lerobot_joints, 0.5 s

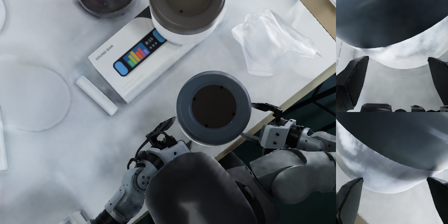R joints 49 -64 12 -9 0 -45 -13, 98 -212 94, 78 43 -46, 61 -69 39, 69. L joints -33 46 -64 -35 -4 27 -14, 167 -63 87, 21 -85 -49, -92 0 -40, 69. Camera 109 17 987, 13 -9 -99, -57 -82 0
{"right_j1.pos": 49.4, "right_j2.pos": -63.9, "right_j3.pos": 11.7, "right_j4.pos": -9.1, "right_j5.pos": 0.0, "right_j6.pos": -44.5, "right_j7.pos": -12.6, "right_grip.pos": 85, "left_j1.pos": -33.0, "left_j2.pos": 46.2, "left_j3.pos": -64.1, "left_j4.pos": -35.1, "left_j5.pos": -4.1, "left_j6.pos": 26.8, "left_j7.pos": -14.0, "left_grip.pos": 84}

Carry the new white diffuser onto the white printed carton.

{"right_j1.pos": 57.5, "right_j2.pos": -67.5, "right_j3.pos": 5.1, "right_j4.pos": -47.6, "right_j5.pos": -0.1, "right_j6.pos": -13.2, "right_j7.pos": -13.5, "right_grip.pos": 83, "left_j1.pos": -32.0, "left_j2.pos": 65.9, "left_j3.pos": -49.0, "left_j4.pos": -44.6, "left_j5.pos": -19.9, "left_j6.pos": 18.3, "left_j7.pos": -19.8, "left_grip.pos": 84}
